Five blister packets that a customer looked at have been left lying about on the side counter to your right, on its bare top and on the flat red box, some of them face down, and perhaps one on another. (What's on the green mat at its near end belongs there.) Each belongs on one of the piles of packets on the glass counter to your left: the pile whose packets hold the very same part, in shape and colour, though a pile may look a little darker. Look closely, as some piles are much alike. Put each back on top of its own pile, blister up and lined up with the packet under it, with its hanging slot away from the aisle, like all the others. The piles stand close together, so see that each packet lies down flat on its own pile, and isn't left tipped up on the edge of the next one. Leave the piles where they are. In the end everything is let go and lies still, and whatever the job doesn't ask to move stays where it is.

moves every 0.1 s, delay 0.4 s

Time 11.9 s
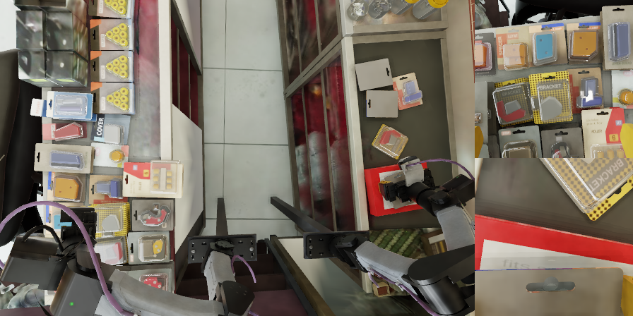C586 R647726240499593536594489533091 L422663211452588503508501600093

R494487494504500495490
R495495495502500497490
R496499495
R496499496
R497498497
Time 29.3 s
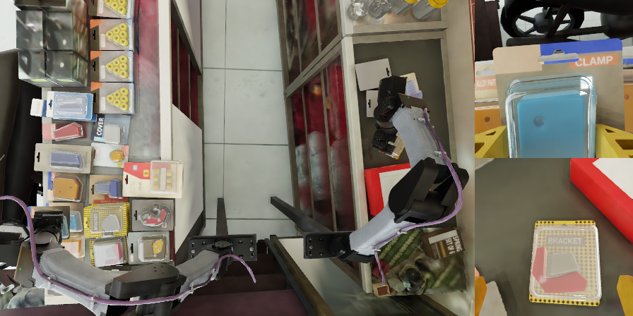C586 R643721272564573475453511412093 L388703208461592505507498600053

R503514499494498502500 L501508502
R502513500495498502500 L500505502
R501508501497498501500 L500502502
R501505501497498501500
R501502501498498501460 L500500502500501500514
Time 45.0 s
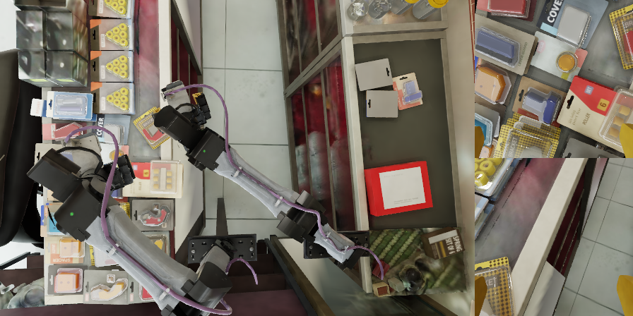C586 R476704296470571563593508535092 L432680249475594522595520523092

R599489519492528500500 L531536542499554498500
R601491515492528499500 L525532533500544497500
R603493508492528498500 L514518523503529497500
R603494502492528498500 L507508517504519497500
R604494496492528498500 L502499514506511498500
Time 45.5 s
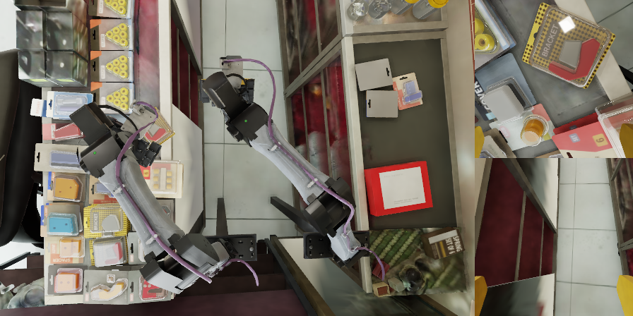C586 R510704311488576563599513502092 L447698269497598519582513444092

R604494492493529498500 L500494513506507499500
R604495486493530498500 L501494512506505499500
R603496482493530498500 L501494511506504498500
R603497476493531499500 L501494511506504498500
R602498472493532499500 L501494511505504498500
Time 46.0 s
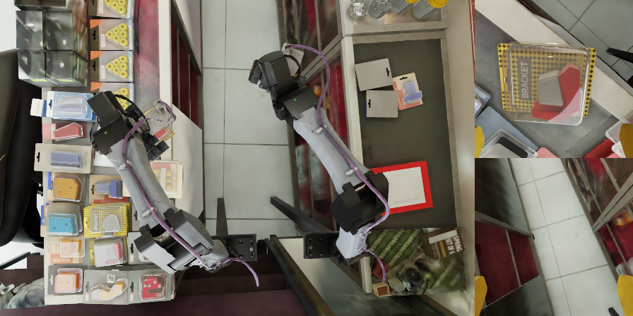C586 R547705317508582557594513469092 L452707273505599515563509423092

R600500466494534501500 L501494511505503498500
R598502463494535502500 L501494510505503498500
R595506460496538505500 L501494510505503498500
R593508460498540507500 L501494510505503498500
R585513463501541509500 L501495510505503498500
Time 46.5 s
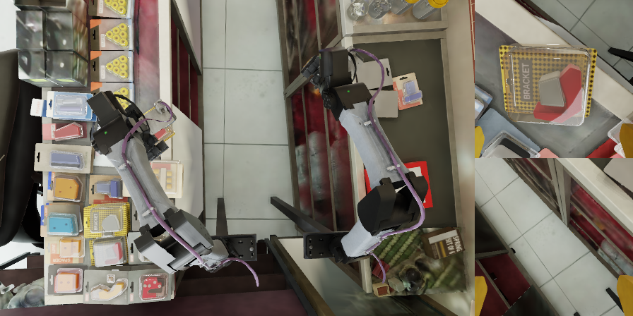C586 R581707314523586546579512439092 L452707274505599516562509422092

R577516468504541511500 L501495510505503498500
R557518478505534511500 L501495510505503498500
R542521485505527510500 L501495510505503498500
R522522489502517507500 L501495510505503498500
R509524490498510506500 L500495509504503499500
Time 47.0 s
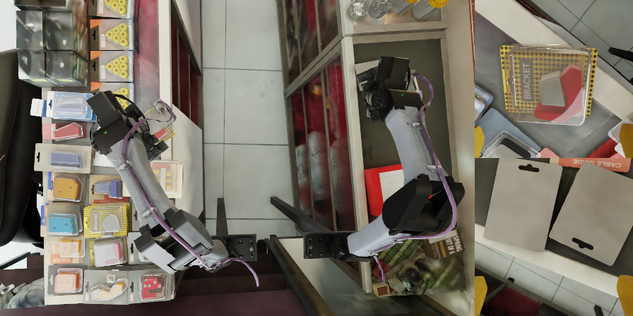C586 R622713302535589528536515408092 L452707274505599516562509422092

R500519490497506504500 L500497507503502499500
R499513489496504503500 L500499503
R499509490497503502500
R500509489497503502500
R499509489497503502500
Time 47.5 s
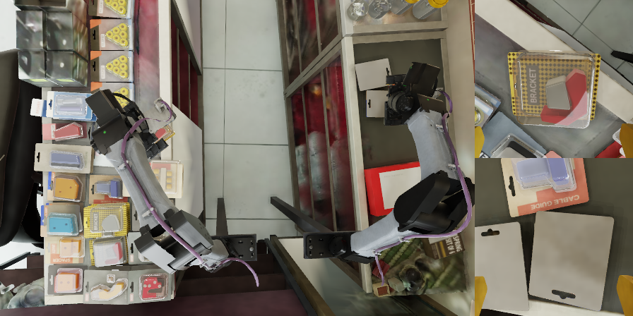C586 R637717300536590526509524403092 L452705276506598519560511421092

R499509488496503502500
R499509488496503502500
R499509488496503502500
R499509488496503502500
R499509488496502502500
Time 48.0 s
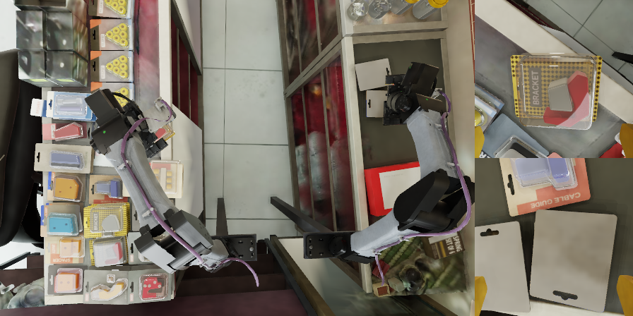C586 R637718300535590526508525403092 L453705276507598520559512420092

R499509488495502502500
R499509487495502502500
R499509488495502502500
R499509488495502502500
R499509488495502502500
R499509488495502501500
R499509488495502501500
R499509488496502501500
R499508488496502501500
R499508488496502501500
R499508488496502501500
R499508488496502501500
R499508488496502501500
R499508488496502501500
R499506490496501501500
R500503493497501501500
R500502494
R500502495
R503502497 L501503501
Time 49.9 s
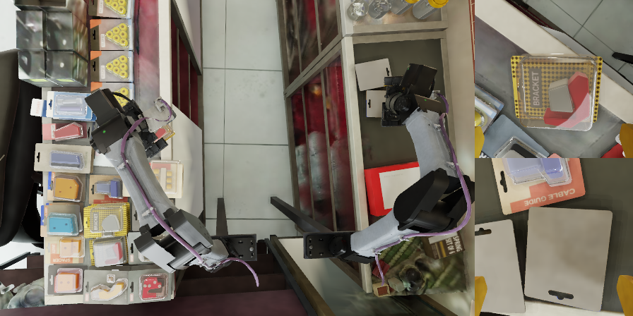C586 R637719299534591525507524403092 L453705276507598520559512420092

R506503499499501500500 L501506501499500499500
R514508496498503500500 L502515503497501498500
R523512493497505500500 L504524504495502496500
R527514491496506501500 L505528504494502496500
R528514492497506501500 L506528503494502496500
R520511499498504500500 L506521503496502497500
R512508505499501500500 L504515503497501498500
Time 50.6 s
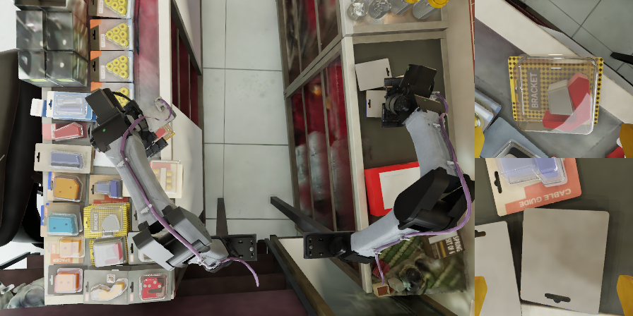C586 R638721298534591523505522403092 L452708277509598518559510420092

R506507510 L503508503
R504508510499499500500 L503505503
R503507511 L503502502
R503506512 L503501501
R503502511 L504501501499501499460
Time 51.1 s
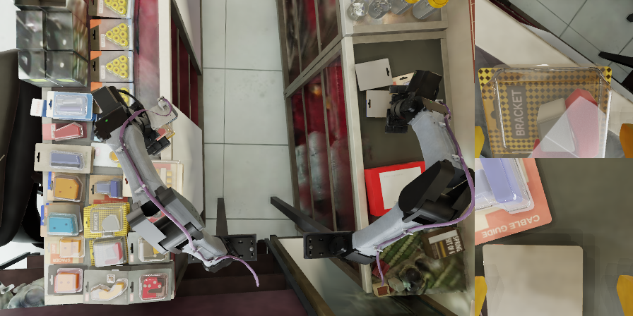C586 R645728294534593515498517401092 L453718277513598511559501419092

R504498512 L504502501499501499460
R505496514 L504501501499501499476
R504496512 L504501500499501499476
R503496510502499499500 L505502499499501499476
R503496508 L505502499
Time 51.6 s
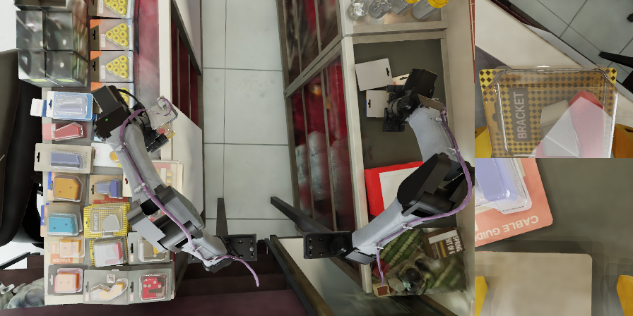C586 R646733295533593513498515401092 L453718278513598511559501419077

R502496506 L505502499
R502497505 L505502499
R502497506 L505502499
R502497505 L505502499
R502497505 L504493500501501501490
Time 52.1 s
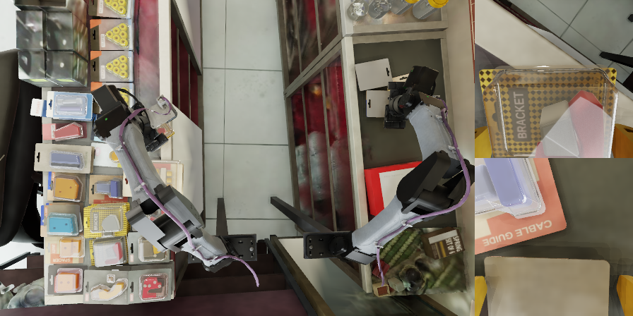C586 R647733297534593515498517401092 L453718278513598511559501419077

R502497505 L503485501503501502490
R502497505 L502477500504500503490
R502497506 L501470499506500504490
R502497505 L500463498507499505490
R501497505 L500458497508499506490
R501497503 L501463496507499505490
R501498503 L502471494505499504490
R501498503 L502480494503499502490
R501498503 L502485494
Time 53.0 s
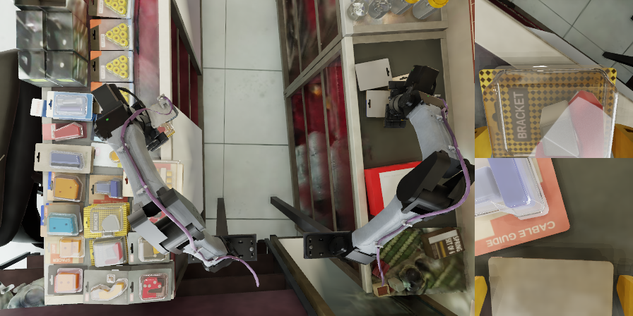C586 R647732298534593515498517401092 L453715279511598514558505419077

R501498503 L502486494
R502498503 L502486494
R501498502 L502486494
L502486494
L502486494
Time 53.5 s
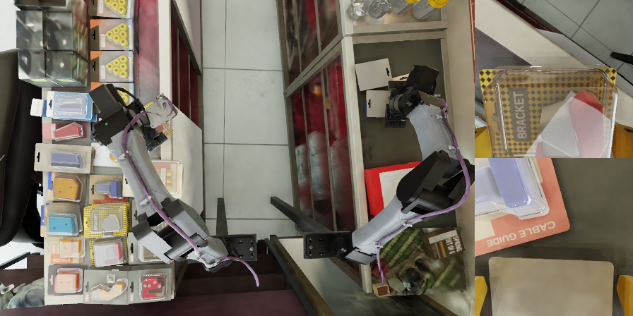C586 R647732298534593515498517402092 L453709279509598518558509419076

L501486496
L500489498
L500495498
L500500497
L500501497
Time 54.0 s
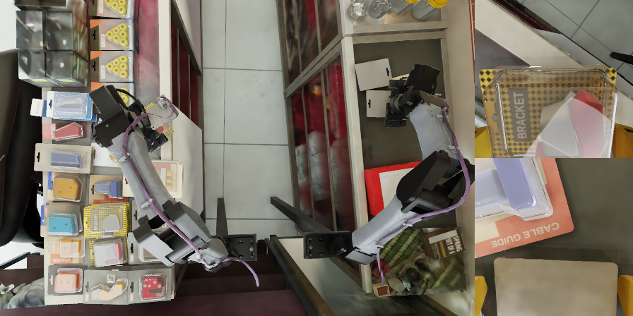C586 R647732299534593516498518402092 L454708278509598519558510419076

L500501497
L500501497
L500501497
L500501498
hold
hold
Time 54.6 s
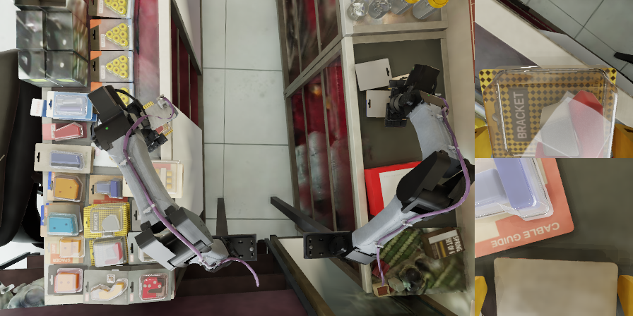C586 R647732299534593516498518402092 L454706278508598520558512419076

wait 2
L500496499501500500490
R500500501 L499492500502499500490
R501500502 L494475498506498502490
R501500502 L489458497510496503490
R501502501 L479440485515492504490
R500504500 L470430474517489504490
R500506500 L464436457516485503490
R500507500 L464447445514483502490
R500508500 L466466434510482500490
R500507500 L470482427507482498490
R500508500498500500500 L473497424504481497490
